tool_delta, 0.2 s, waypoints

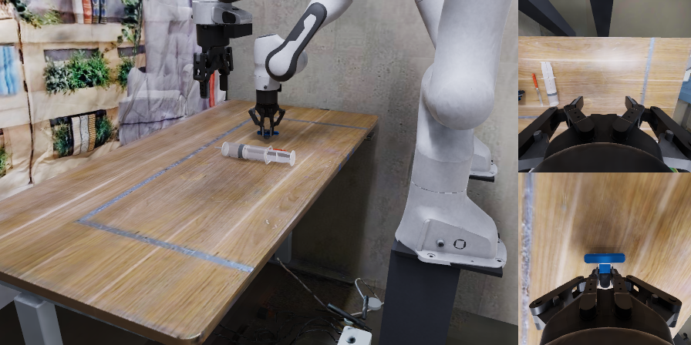R 28 481 1531, 1 100 0, 99 -1 -12, 20. L -106 233 1058, -1 100 0, -41 0 -91, 85. Camera 522, 0 39 92, 100 0 0

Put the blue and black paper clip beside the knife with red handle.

R502500512500499499480 L500500499501501499500
